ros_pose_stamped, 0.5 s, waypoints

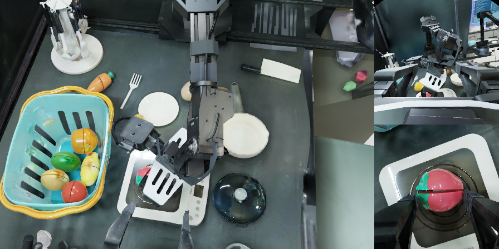R 36 50 67, 47 -10 -88, -35 -93 -7, 48. L -7 168 237, -12 -99 6, -98 11 -14, 69. Camera -62 328 773, 5 -50 -86, -99 -11 1
right_pose: {position: {x: 0.0363, y: 0.0497, z: 0.0674}, orientation: {x: 0.952, y: -0.181, z: 0.248, w: 0.008}}
right_gripper: {position: 0.0480}
left_pose: {position: {x: -0.0066, y: 0.1680, z: 0.2373}, orientation: {x: 0.415, y: -0.545, z: 0.520, w: 0.510}}
left_gripper: {position: 0.0693}

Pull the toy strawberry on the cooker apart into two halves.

right_pose: {position: {x: 0.0268, y: 0.0480, z: 0.0803}, orientation: {x: 0.978, y: 0.096, z: 0.182, w: -0.027}}
right_gripper: {position: 0.0047}
left_pose: {position: {x: 0.0189, y: 0.1475, z: 0.1821}, orientation: {x: 0.483, y: -0.558, z: 0.478, w: 0.476}}
